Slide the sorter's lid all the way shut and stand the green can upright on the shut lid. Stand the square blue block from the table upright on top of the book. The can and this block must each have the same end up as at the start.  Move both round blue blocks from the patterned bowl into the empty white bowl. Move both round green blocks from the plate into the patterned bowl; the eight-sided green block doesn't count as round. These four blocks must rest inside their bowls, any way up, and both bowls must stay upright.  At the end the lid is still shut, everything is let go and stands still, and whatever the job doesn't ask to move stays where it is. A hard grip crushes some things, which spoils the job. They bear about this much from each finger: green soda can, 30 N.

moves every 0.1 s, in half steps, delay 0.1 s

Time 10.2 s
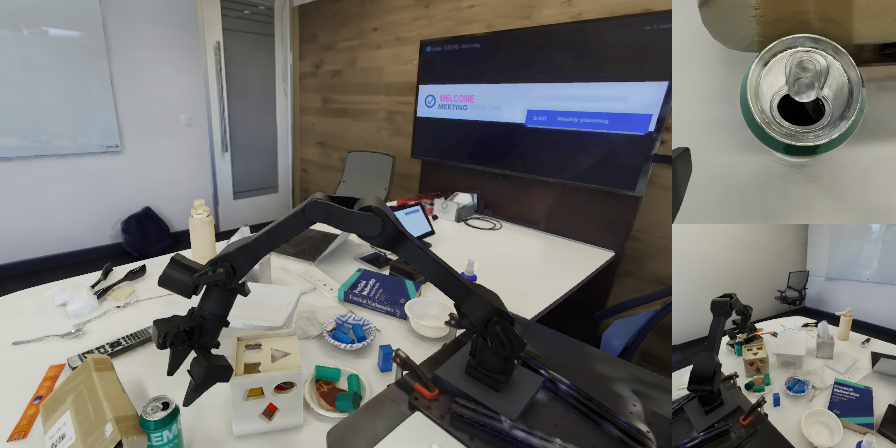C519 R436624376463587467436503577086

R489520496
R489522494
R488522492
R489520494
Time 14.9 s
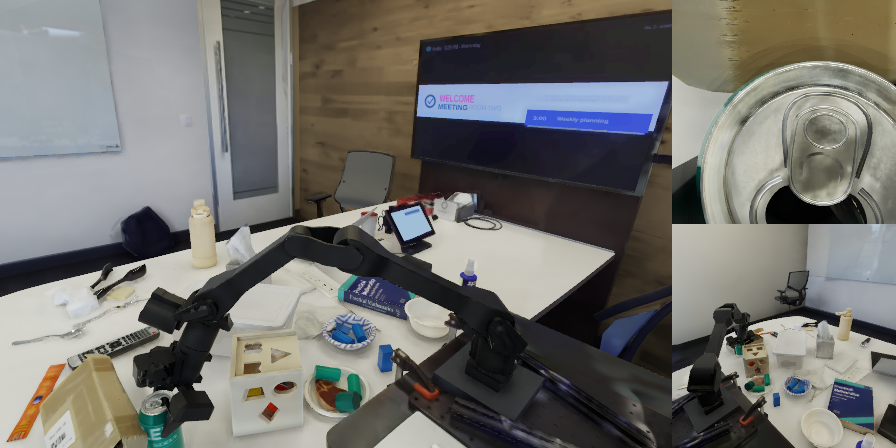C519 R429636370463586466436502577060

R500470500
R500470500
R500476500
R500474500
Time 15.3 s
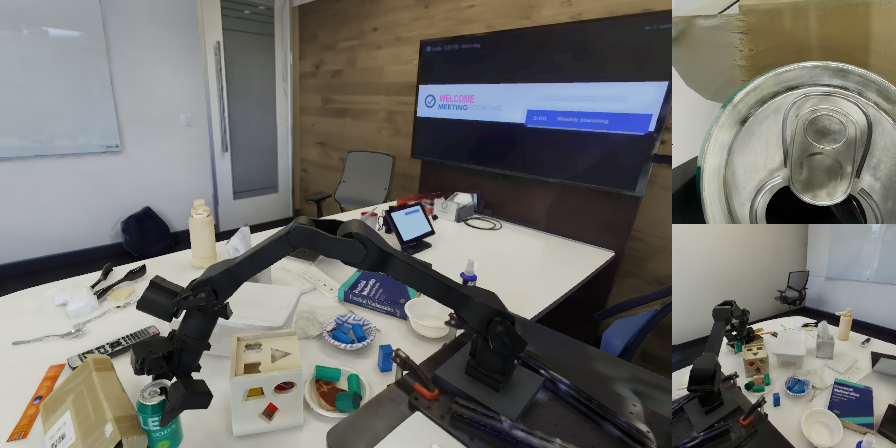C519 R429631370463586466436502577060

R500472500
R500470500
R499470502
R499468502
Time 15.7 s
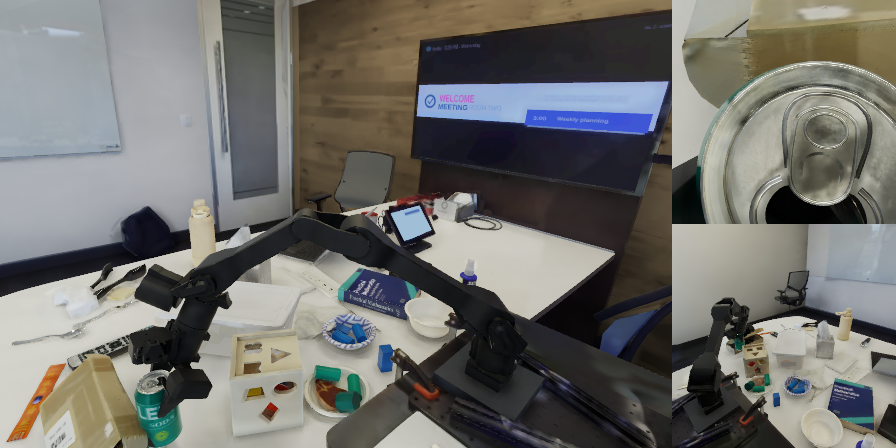C519 R429625370463587466436502577060

R500470500
R501476498
R500476500
R499474502
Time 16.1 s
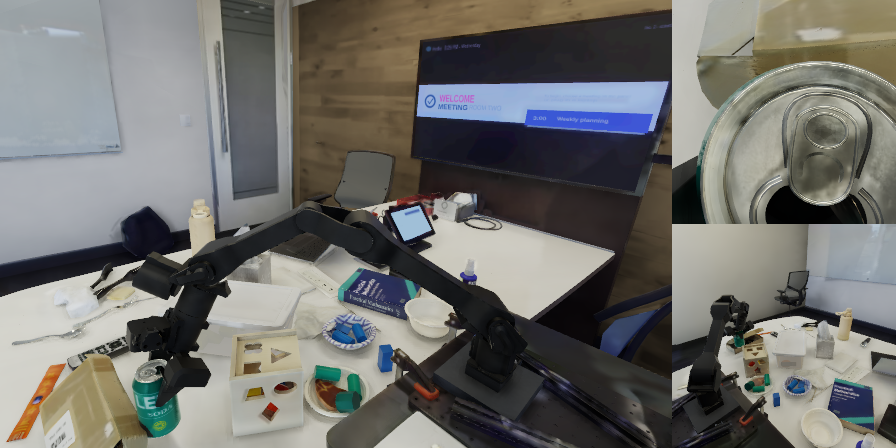C519 R429620370463587466436502577060

R500470500
R500470500
R501470503
R501470503
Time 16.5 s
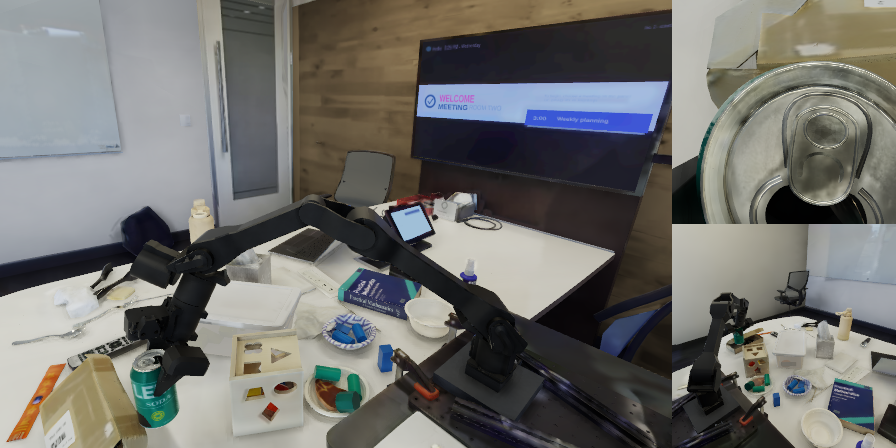C519 R429614370463587466436502577060

R502478501
R500478500
R500472500
R500470500
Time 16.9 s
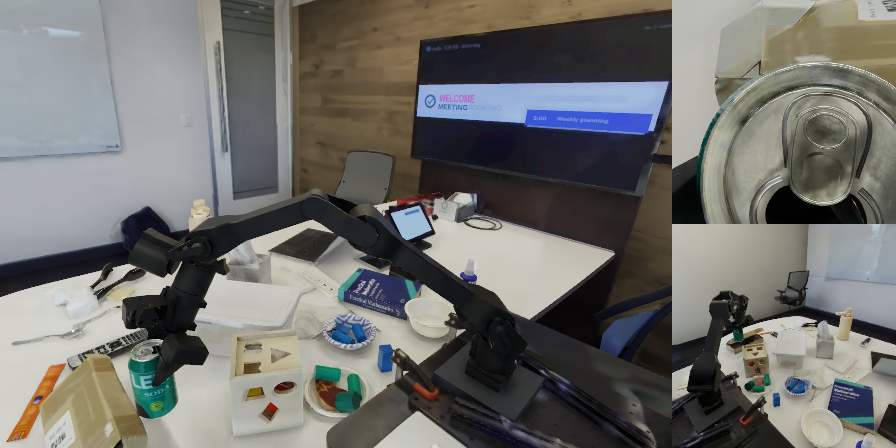C519 R429609370463587466436503577060

R499468502
R500470500
R500468500
R499476502
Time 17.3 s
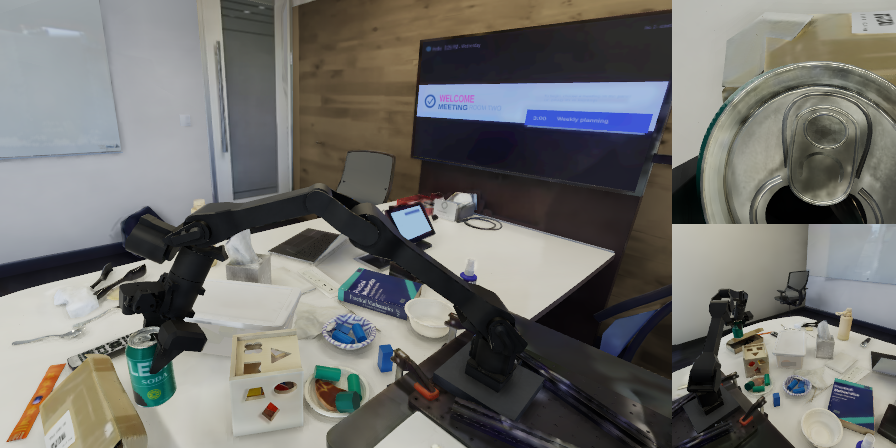C519 R428603370463587466436502577060

R501488503
hold
hold
hold
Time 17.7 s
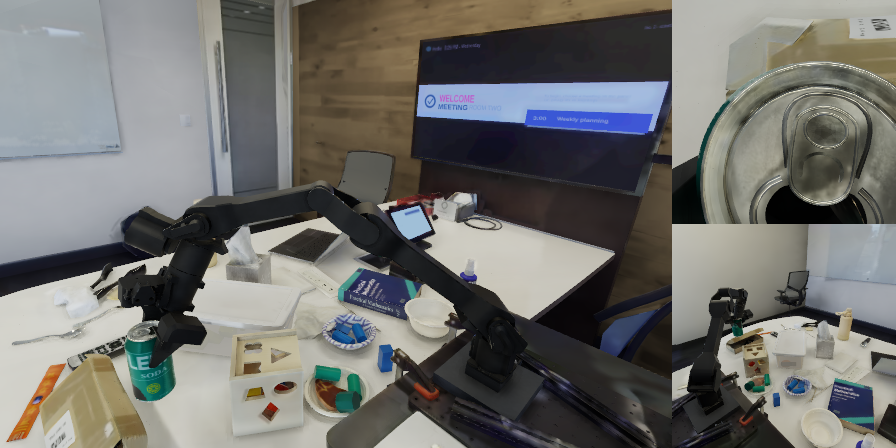C519 R429601370463587466436503577060

hold
R501500503
R507498517500502500500
R517494533500506500500
R525494546500508500500
R536494556500510500500
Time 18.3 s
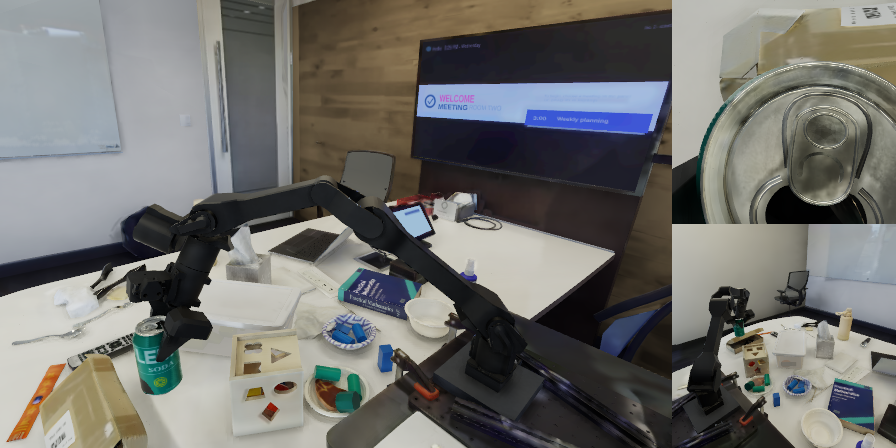C519 R431600375462587468439502579060

R548494566500512500500
R558496566498514499500
R568498567499514497500
R576502563501514498500
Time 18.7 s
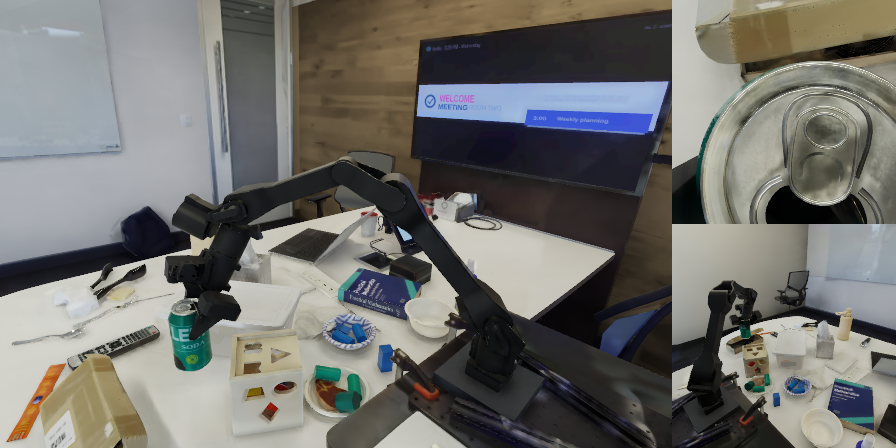C519 R441598387459587471446503584060

R582506559500514500500
R582508550500514500500
R579510541500514500500
R574512531500512500500
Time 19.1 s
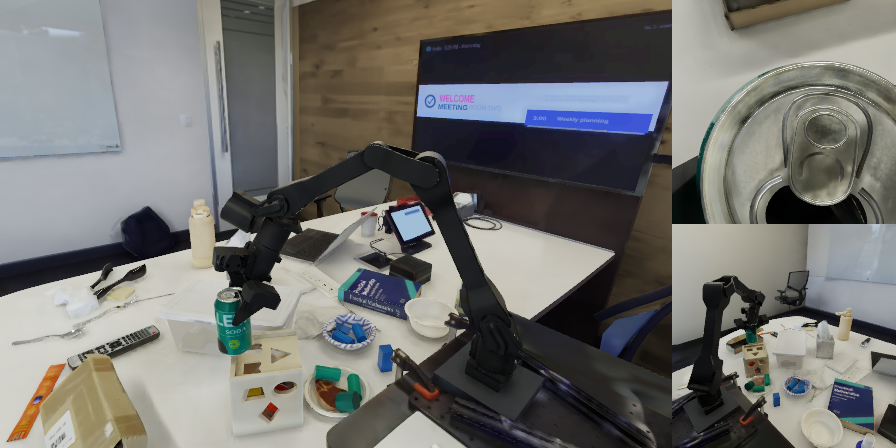C519 R457599398457587475454503589060

R563510525500510500500
R547510518500508500500
R527506507
R512502502
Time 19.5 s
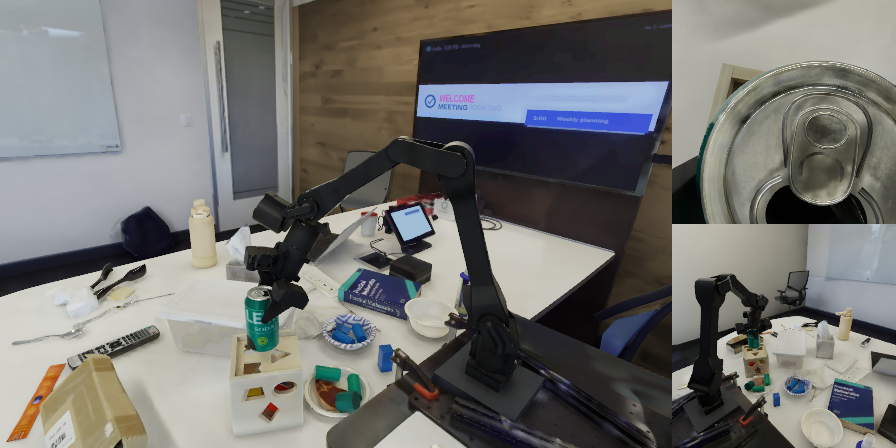C519 R468600403455587478460503592060

R504500501
hold
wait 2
R499506502
R500510500
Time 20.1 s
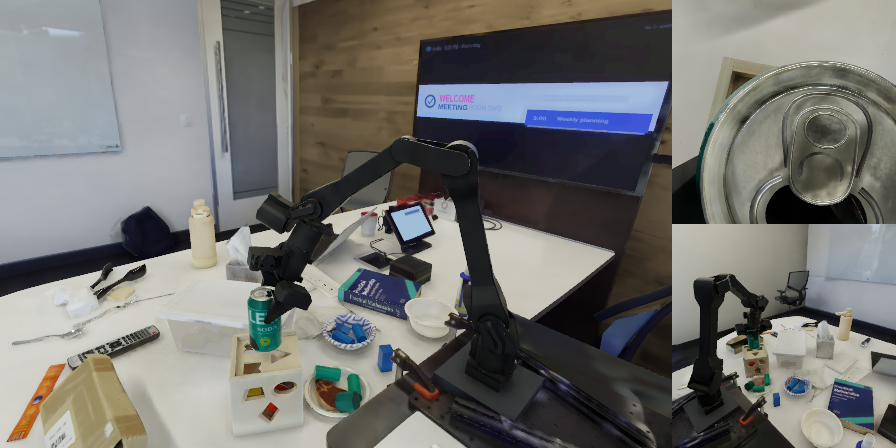C519 R469600403455586478460502592060

R501512498
R500512500
R500510500
R500510500
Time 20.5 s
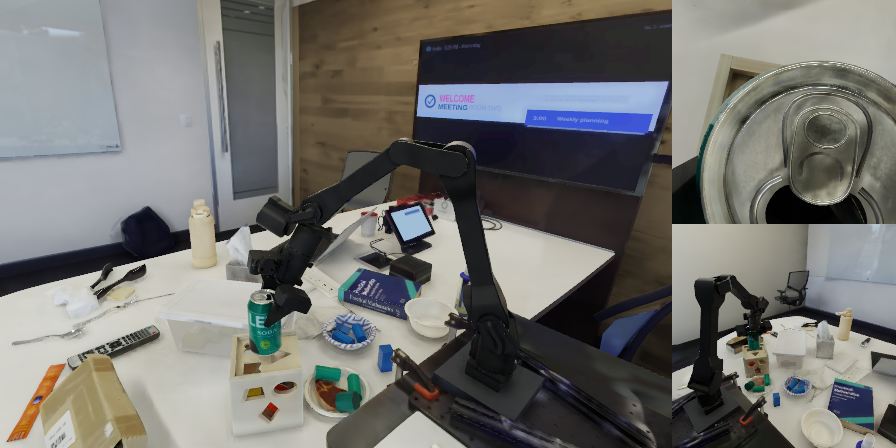C519 R469602403455586478460502592060

R500508500
R500510500
R500510500
R502510501
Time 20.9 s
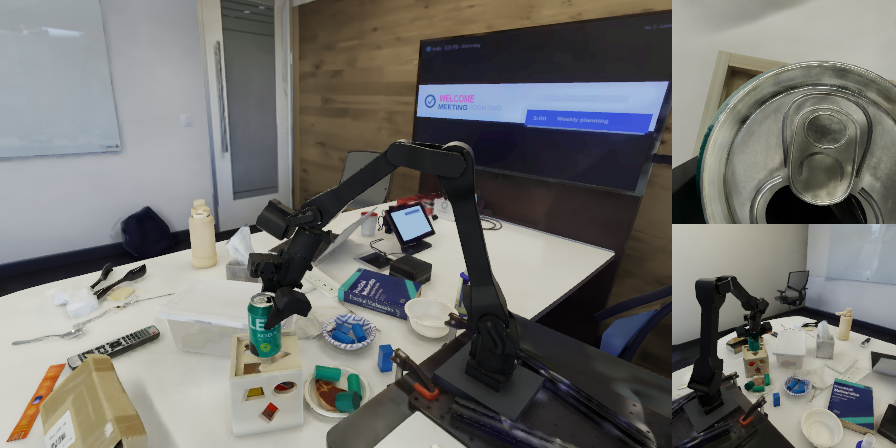C519 R469604403455586478460502592060

R500510500
R500510500
R500510500
R502510501
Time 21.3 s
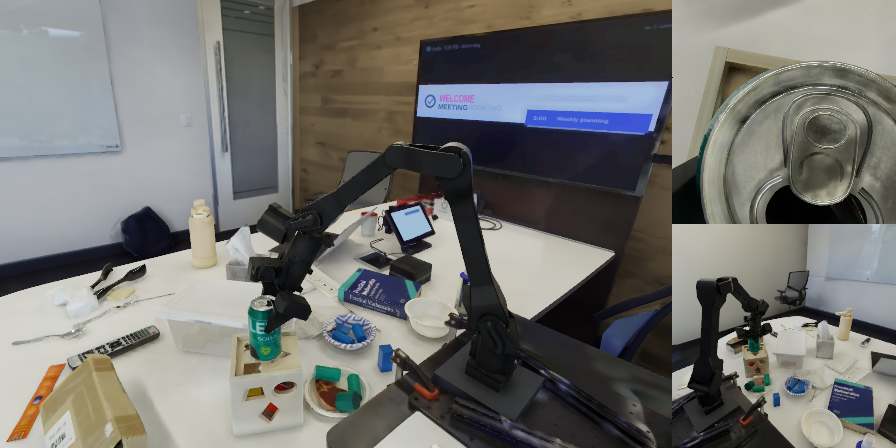C519 R469606403455586478460502592060

R502508501
R501506498
hold
hold
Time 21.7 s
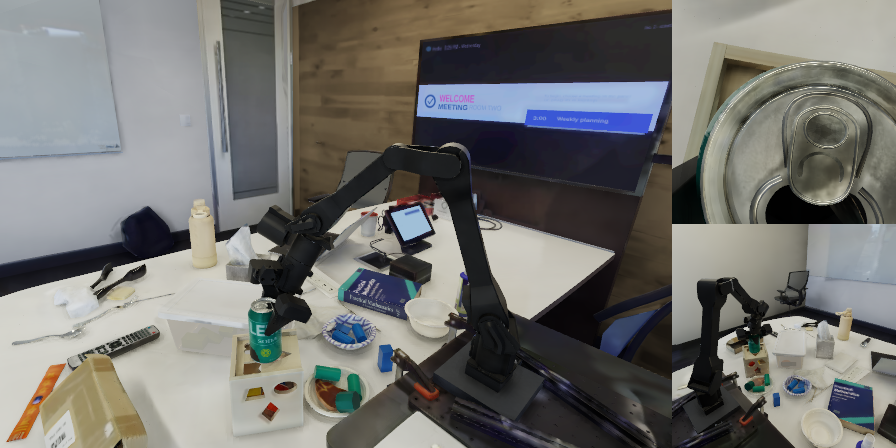C519 R469607403455586478460502592060

hold
R502502501498500499527
R500500500500500500527
R500502500500500500516
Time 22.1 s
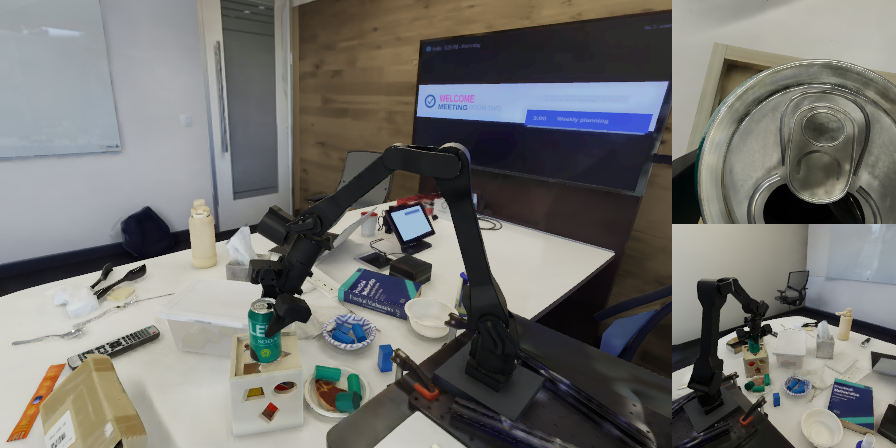C519 R469607403455586478460503592079

hold
hold
hold
hold
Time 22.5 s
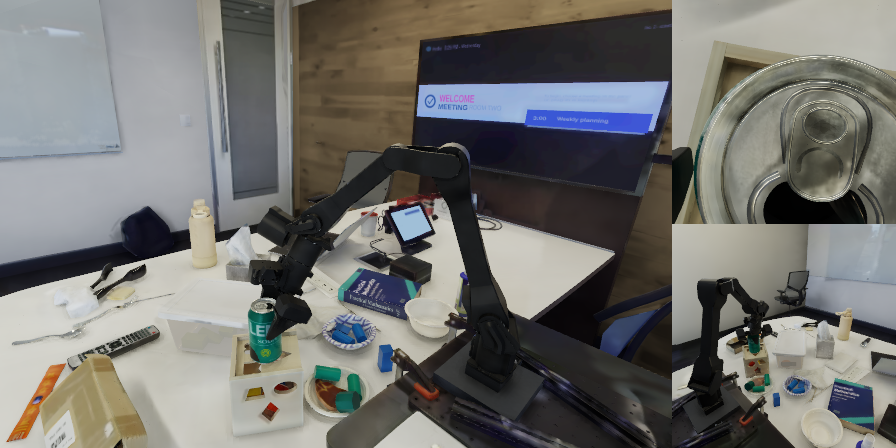C519 R469608403455586478460503592085

hold
R506488502
R511480504
R515474505
R515474507
R515474507
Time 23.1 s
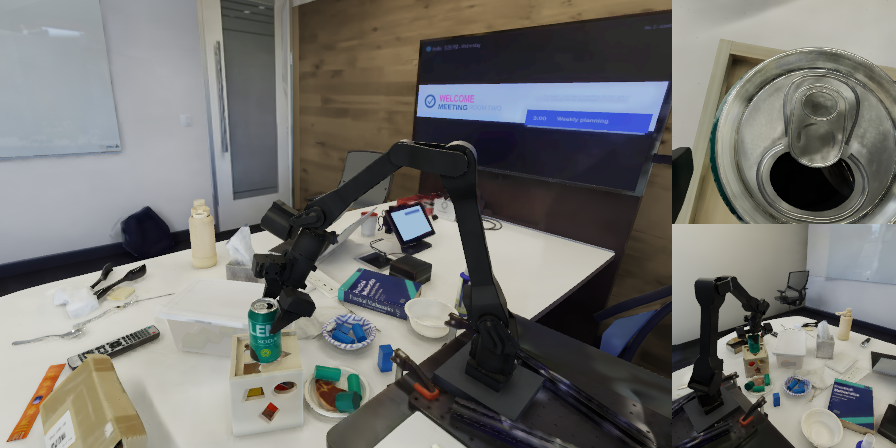C519 R471604403455586478461503592085

R513474504
R513472506
R513472506
R513474506
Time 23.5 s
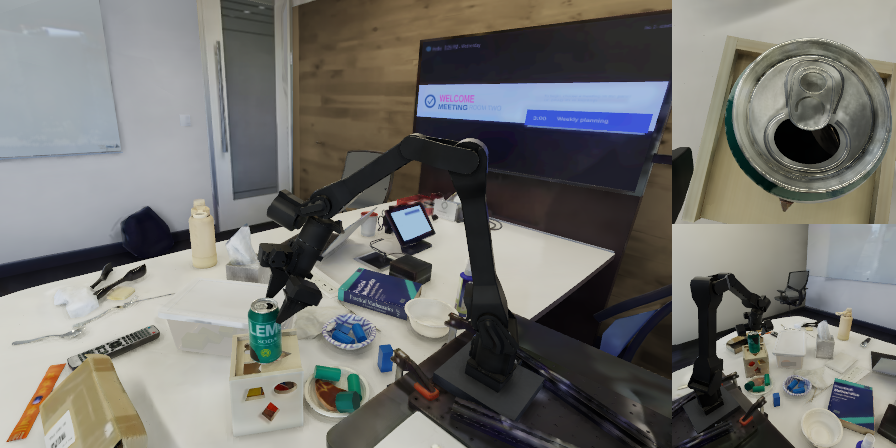C519 R474599405455586478461503592085

R515476507
R515474507
R513474504
R508484503
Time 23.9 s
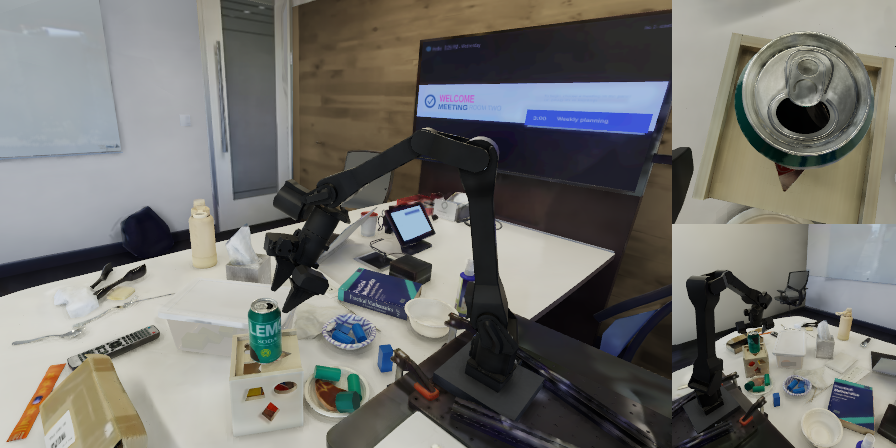C519 R477594406455586478461503592085

R502494501
hold
hold
R510516516504502495500
R539562555513510481500
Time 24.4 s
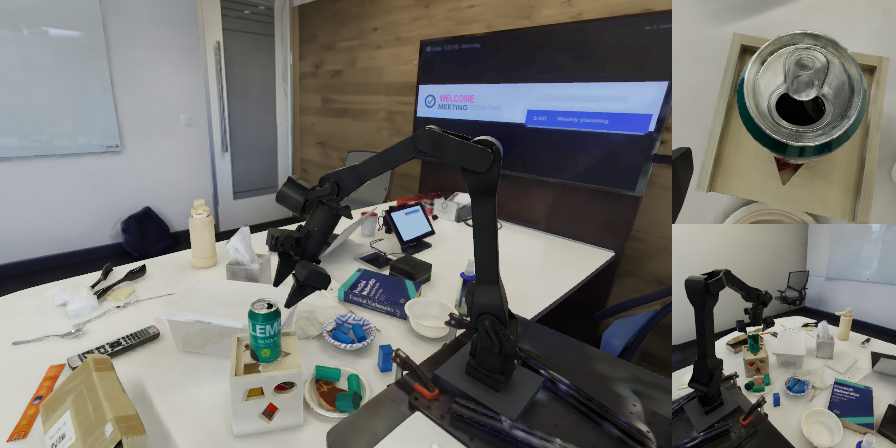C519 R478592407455586478461503592085

R585616600520518465500
R638654624525522449500
R680662619524520441500
R703648593519518437500
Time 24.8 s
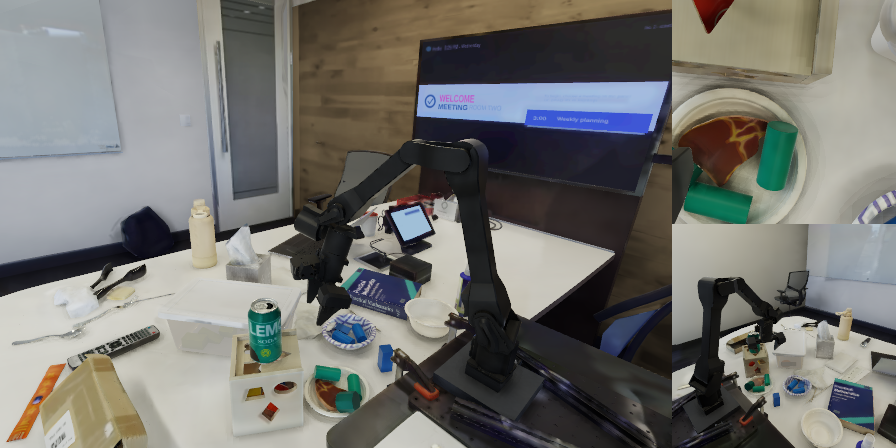C519 R498616425478597494471499596085

R701620556511512441500
R668584526504508451500
R607546508500504468500
R542516501500502487500
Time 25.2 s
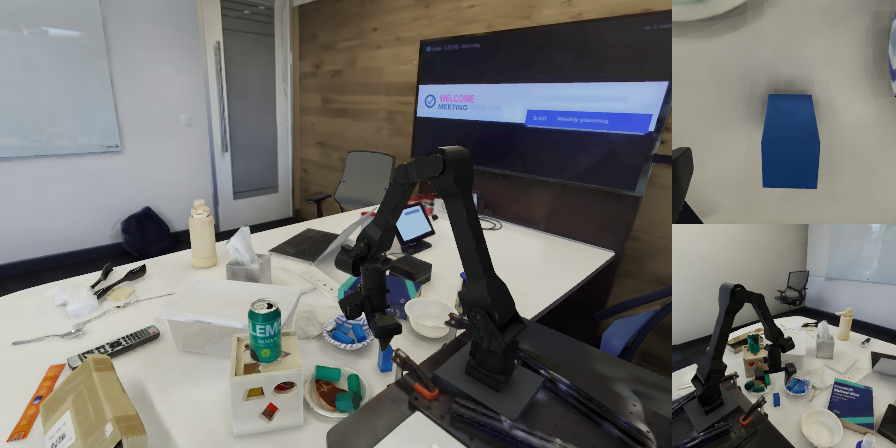C519 R534637435514599500478503598085

R508504501
hold
hold
hold
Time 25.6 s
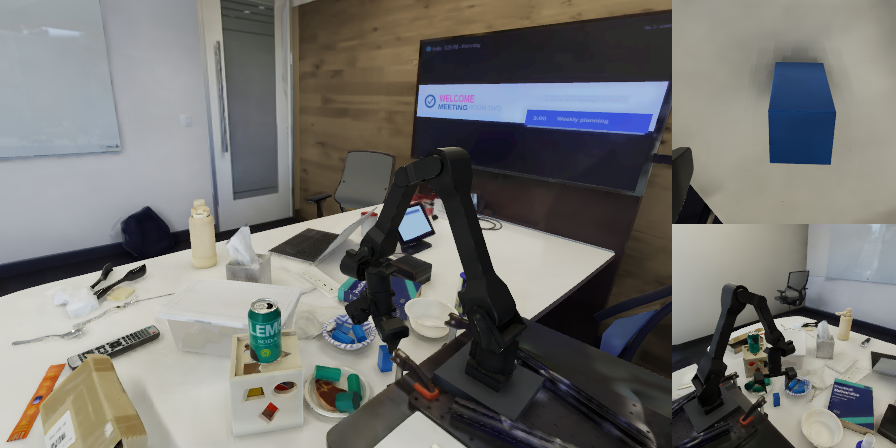C519 R537638435517598500478504598085

hold
R499510502500500500495
R502518501500500500495
R503522499501502503492
R504520499502502501492
R504518499500502500495
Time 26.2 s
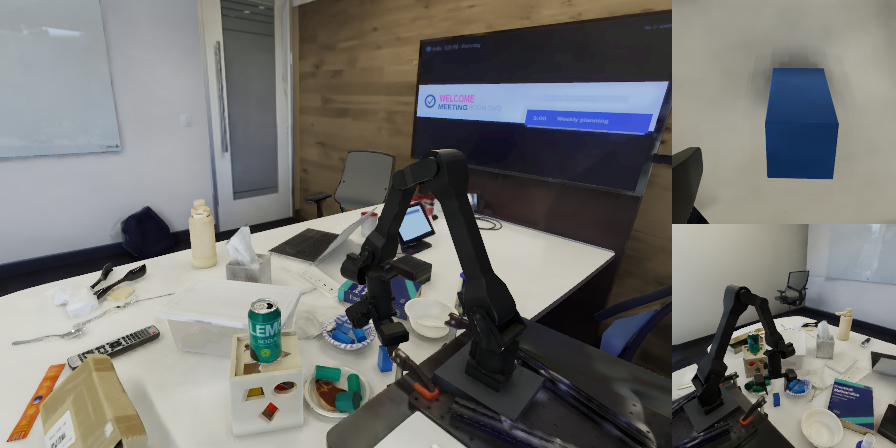C519 R537641435517599501479503598072

R502516501500500500492
R502516501500500500492
R504514501500500500493
R502512501
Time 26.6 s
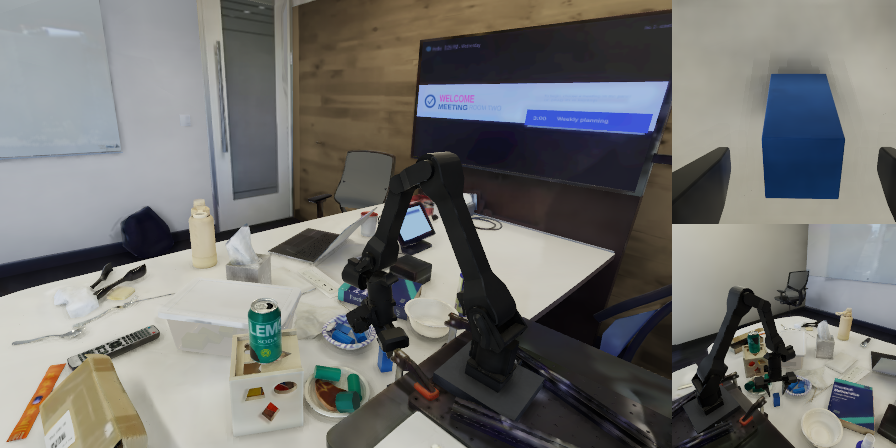C519 R538644435516599501480503598058

R503510499
R502508501
R502508501
R500508500
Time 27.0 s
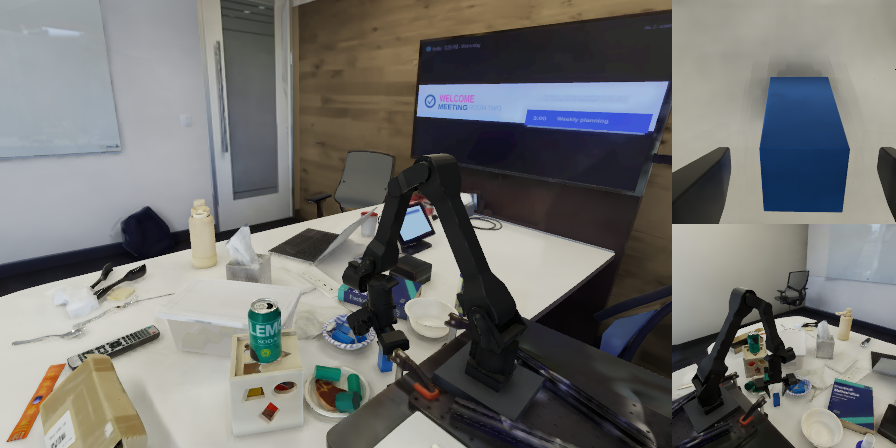C519 R538646435516599501480503598056

R501510498
R500510500
R502510501
R502510501
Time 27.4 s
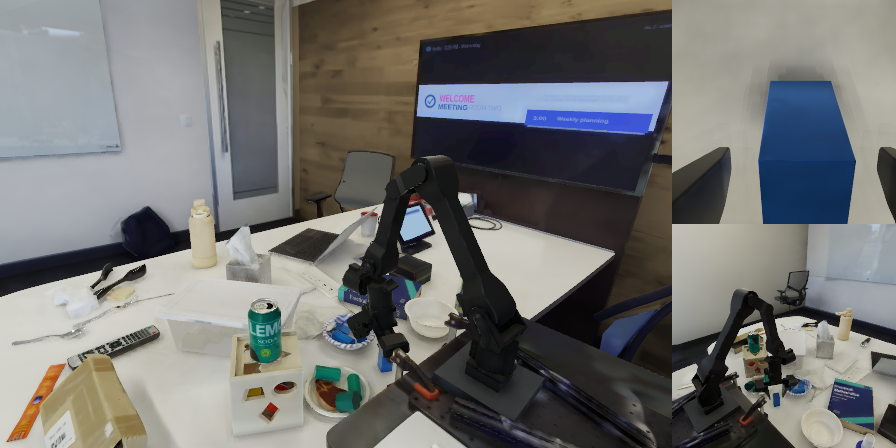C519 R539648435516599500480503598056

R502508501
R502508501
R502510501
R502508501
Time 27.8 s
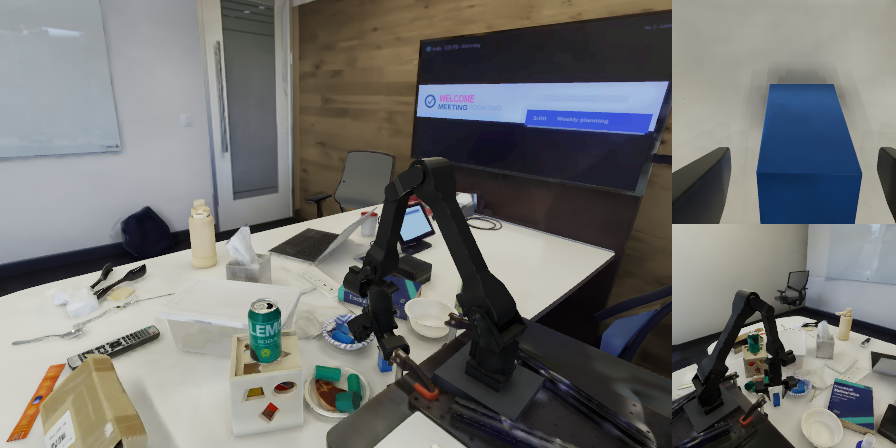C519 R539650435516599500480503598056

hold
hold
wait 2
R498488499
R496476499
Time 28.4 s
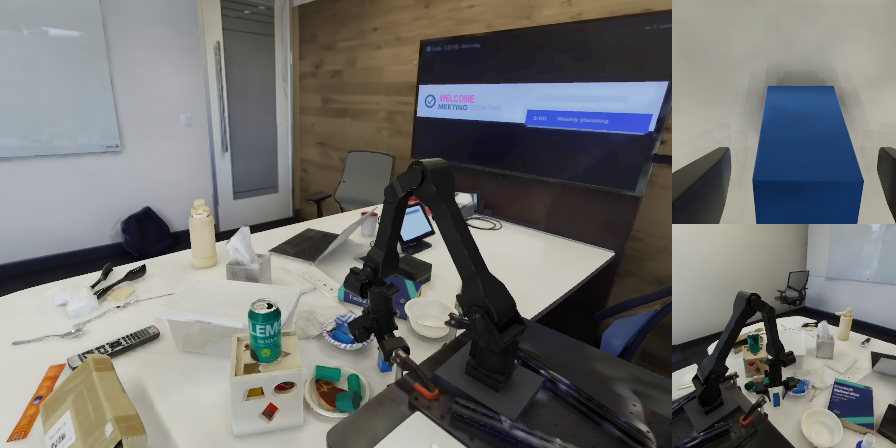C519 R539650435516599501480503598056

R494470500
R497470497
R496480499
R496480501
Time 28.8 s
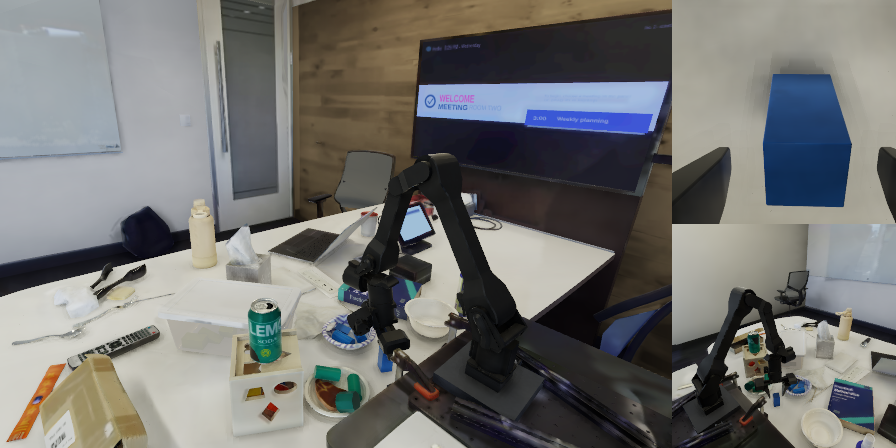C519 R538645435517599500479503598056

R496474501
R493470502
R494470500
R496480499
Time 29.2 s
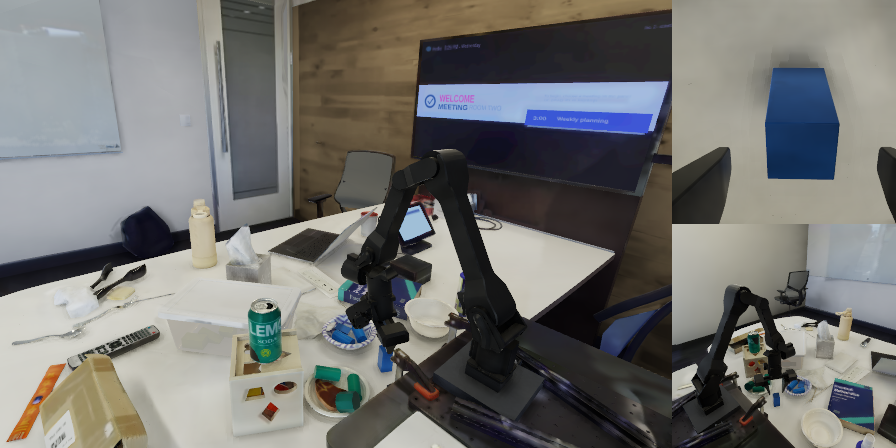C519 R537640435517599500479503598056

R498490499
hold
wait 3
R502510501
R502518501
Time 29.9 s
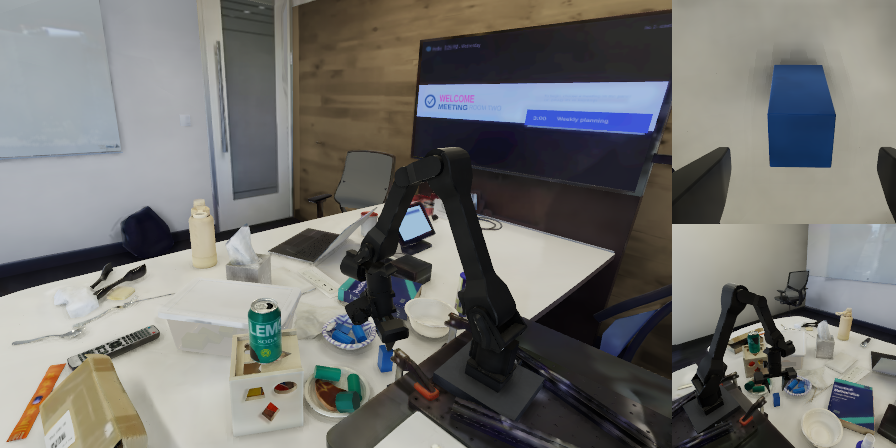C519 R537638435517599501479503598056

R506522500
R504518501
R504518501
R504516499
